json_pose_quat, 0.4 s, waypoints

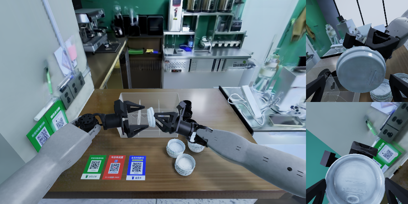R 618 49 228, 19 93 32, 59 15 -79, 80. L 615 96 235, 20 -98 0, -93 -19 -32, 89. Base. Camera 155 60 635, 81 0 -58, 0 -100 0
{"right": {"position": [0.618, 0.049, 0.228], "rotation": [0.751, -0.573, -0.111, -0.309], "gripper": 0.080}, "left": {"position": [0.615, 0.096, 0.235], "rotation": [0.354, 0.469, -0.530, 0.611], "gripper": 0.089}, "base": [0.000, 0.000, 0.000]}

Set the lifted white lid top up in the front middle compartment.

{"right": {"gripper": 0.076}, "left": {"position": [0.615, 0.090, 0.231], "rotation": [0.353, 0.472, -0.528, 0.612]}}
